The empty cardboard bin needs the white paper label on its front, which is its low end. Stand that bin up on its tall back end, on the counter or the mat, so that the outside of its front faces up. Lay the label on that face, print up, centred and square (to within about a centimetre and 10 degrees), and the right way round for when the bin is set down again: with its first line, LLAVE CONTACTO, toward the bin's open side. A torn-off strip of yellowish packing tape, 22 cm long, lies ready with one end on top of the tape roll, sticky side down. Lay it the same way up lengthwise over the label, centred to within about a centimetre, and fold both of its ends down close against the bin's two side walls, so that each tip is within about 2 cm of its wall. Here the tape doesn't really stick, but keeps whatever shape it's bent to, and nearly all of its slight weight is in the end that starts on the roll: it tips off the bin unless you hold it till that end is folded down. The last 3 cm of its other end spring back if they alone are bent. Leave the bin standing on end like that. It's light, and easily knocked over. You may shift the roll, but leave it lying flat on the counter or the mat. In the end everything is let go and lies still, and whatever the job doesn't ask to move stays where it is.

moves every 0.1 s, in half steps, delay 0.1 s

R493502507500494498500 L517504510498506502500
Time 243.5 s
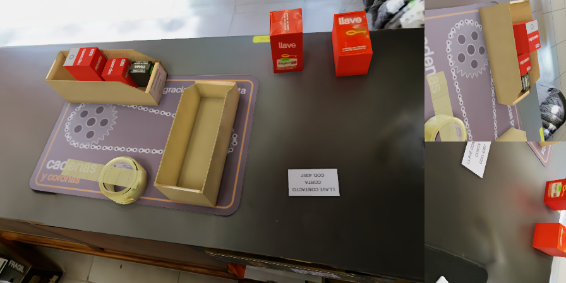C559 R558644271475558578596505527095e513620165 L344611301543558569586497449095e344621204

R487506514498486498500 L533508520498512504500
R473512529498474496500 L565516539497522508500
R466516540497466492500e575476503 L588520550497530510500e460476533
R455520549495456491493e592472515 L610524560495536513500e448470552
R453526548491450489493 L610528562494538515500
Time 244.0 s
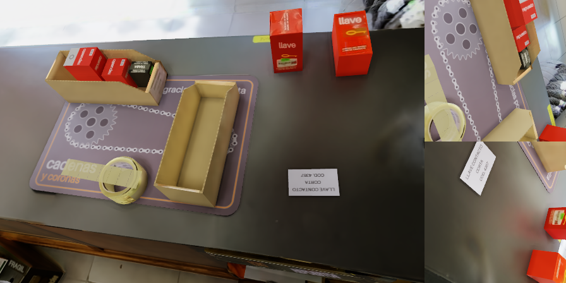C559 R553645277465559573591502542095e521618166 L355614308549561562578500438095e339619208

R450524554493450489491 L618530565493540513500
R452520558495450489494 L617530567493540513500
R452520558495450491494 L617528567494538515500
R455520560495450491500 L615528567496538515500
R455520560495450489494 L613528567495536513500
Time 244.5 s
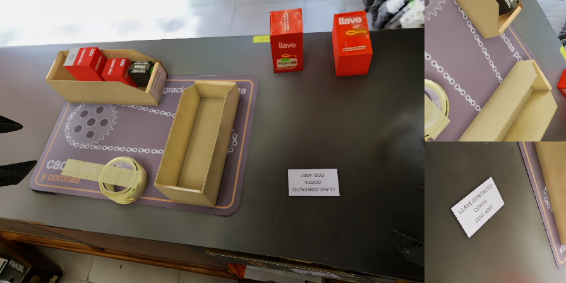C559 R539652291442567545561499579085e545613182 L386623326558572539551505414095e329610236

R455518560497450488495 L609528568495534513500
R457516559497450488494 L606526566497534512500
R459516559495452489500 L604526566497532512500
R466510554497460490495 L604526566497530512500
R472504550499466492500 L606526564497530512500
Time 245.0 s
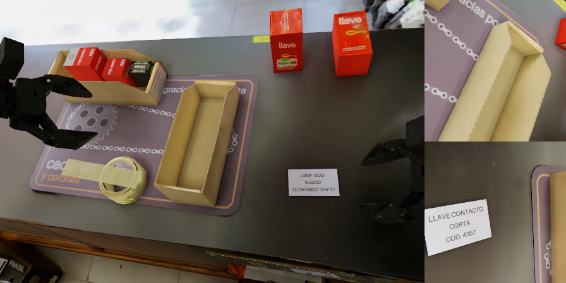C559 R527659303435574514522500598077e558608207 L413631342558579518524505403095e336601265

R482500536501478494500e509482563 L604528564497530510500
R487496528502488498500e511478541 L604530566495530511500
R501498510 L602532567495528511500
R500498504 L602530565497528510500
L591528558497524510500
